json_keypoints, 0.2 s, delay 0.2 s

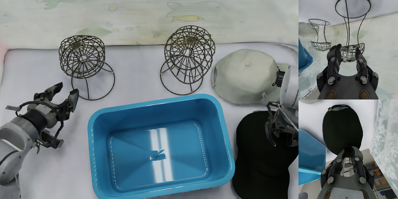R 381 -306 167, -13 -17 -98, -27 -94 19, 17. L 513 239 149, 75 -47 -46, 52 85 -3, 40. Camera 239 29 919, 30 -1 -95, -2 -100 0
{"right": {"points": [396.2, -286.0, 284.3, 385.9, -288.5, 163.4, 376.1, -323.3, 170.5]}, "left": {"points": [422.2, 295.3, 204.2, 528.0, 264.1, 148.4, 497.1, 213.1, 150.2]}}

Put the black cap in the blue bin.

{"right": {"points": [395.7, -283.7, 311.7, 382.7, -295.0, 192.5, 378.5, -314.1, 196.4]}, "left": {"points": [422.3, 295.2, 204.4, 528.1, 264.1, 148.5, 497.1, 212.9, 150.3]}}
